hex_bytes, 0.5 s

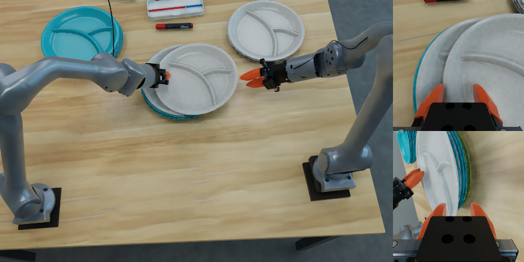R 130 890 558, -80 58 15, 57 81 -11, 32. L -129 921 602, 22 81 55, 97 -12 -20, 42. Camera 999, -2 91 41, 100 2 0

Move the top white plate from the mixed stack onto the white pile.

800800800800800800A598D572C6D780080080088F
